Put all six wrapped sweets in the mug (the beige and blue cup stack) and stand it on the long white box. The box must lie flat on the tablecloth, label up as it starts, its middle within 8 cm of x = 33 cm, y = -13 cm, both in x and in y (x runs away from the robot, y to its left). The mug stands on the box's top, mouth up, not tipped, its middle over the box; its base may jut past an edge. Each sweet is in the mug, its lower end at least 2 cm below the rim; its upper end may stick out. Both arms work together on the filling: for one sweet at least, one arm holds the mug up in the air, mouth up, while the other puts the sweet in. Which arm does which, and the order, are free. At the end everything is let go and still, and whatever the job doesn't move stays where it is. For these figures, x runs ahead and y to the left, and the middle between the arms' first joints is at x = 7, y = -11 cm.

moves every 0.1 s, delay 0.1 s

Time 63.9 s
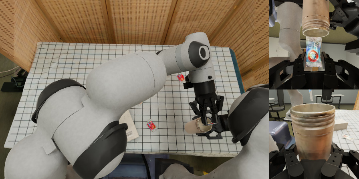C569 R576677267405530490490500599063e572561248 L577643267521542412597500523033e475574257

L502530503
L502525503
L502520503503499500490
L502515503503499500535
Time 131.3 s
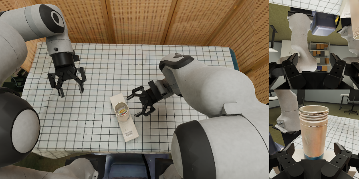C569 R500673291415532459456498590084e547558243 L439639295521544413597500523068e434557250

R532449515497498501500
R529448513497498500500
R520462507497498500500
R512477502497498500500
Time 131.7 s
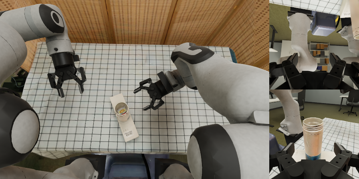C569 R508660296414531459456498590084e551555240 L439639294521544413597500523068e434556250

R506490498497498500500
R503497496496497500500
R503500496496497500500
R503500496496497500500
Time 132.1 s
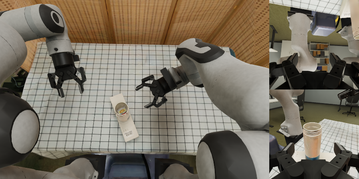C569 R508658296414531459456498590084e553554237 L439639295521545413597500523068e434556250

R503500498497498500500
R503501500
R503501502
R502501503
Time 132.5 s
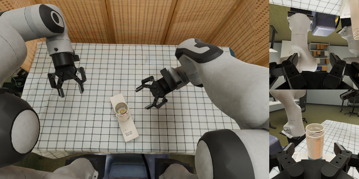C569 R509658295415530457455501589084e553554238 L439639295521545413597500523068e434556250

R501501502
hold
hold
hold
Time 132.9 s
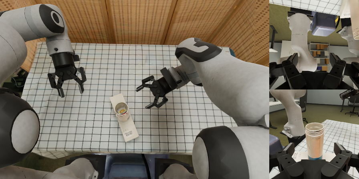C569 R509658295415530456454501589084e552555239 L439639295521545413597500523068e434556250

hold
hold
hold
hold
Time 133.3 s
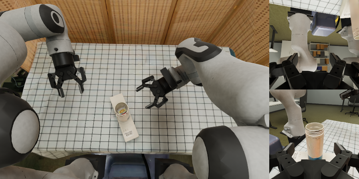C569 R509658295415530456454501589084e552555239 L439639295521545413597500523068e434556250

hold
hold
hold
hold
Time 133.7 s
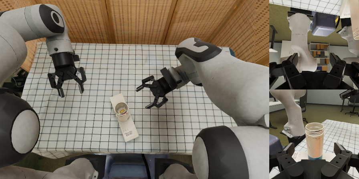C569 R509658295415530456454501589084e552555239 L439639295521545413597500523068e434556250

hold
hold
hold
